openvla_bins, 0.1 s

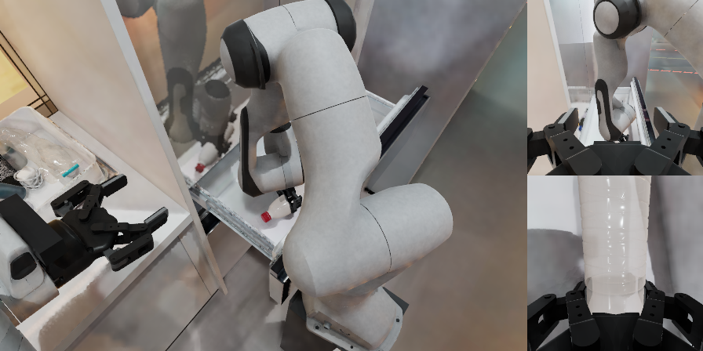R 79 90 1145, 13 67 73, 56 56 -61, 52. L -181 32 522, 60 -50 62, 78 52 -34, 85. Camera 1098, -1 -54 -84

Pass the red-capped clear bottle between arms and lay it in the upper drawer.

128 128 128 128 129 127 36 128 128 128 128 128 128 255
